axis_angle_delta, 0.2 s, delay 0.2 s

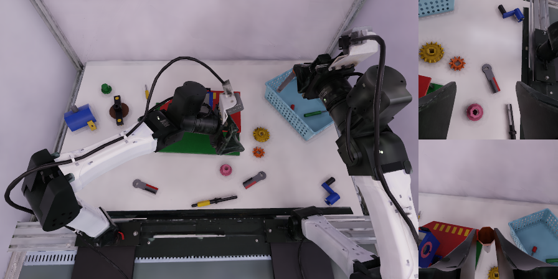R 310 -242 435, 98 21 -3, 21 -98 -5, 20. L 230 -105 242, 4 -94 -35, -97 -12 21, 68. Camera -89 -10 837, 47 -2 -88, -2 -100 1

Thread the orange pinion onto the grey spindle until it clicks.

right position: -1.8 -3.1 1.2; rotation: -0.22 -0.35 -0.91 5.8; gripper: 0.0
left position: -2.3 -3.7 -1.2; rotation: -0.21 -0.67 0.71 9.4; gripper: 6.9
